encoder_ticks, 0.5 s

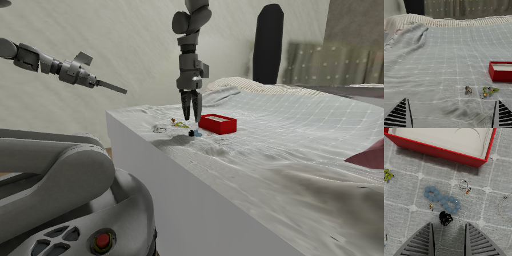R joints 45 -21 -113 -75 164 -45 -58, 529 -45 80, 7 2 -100, 19 -98 0, 47. L joints 127 -3 -9 -162 -4 17 -5, 337 273 180, 92 2 -38, 1 -100 -4, 119. Camera 119 -655 221, 54 81 -24, 83 -56 0
2562,1804,768,1192,3912,1541,1383,47,3496,2009,1944,201,1998,2243,1990,119

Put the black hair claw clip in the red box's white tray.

2565,1893,700,1318,3952,1485,1439,48,3496,2009,1944,201,1998,2243,1990,119
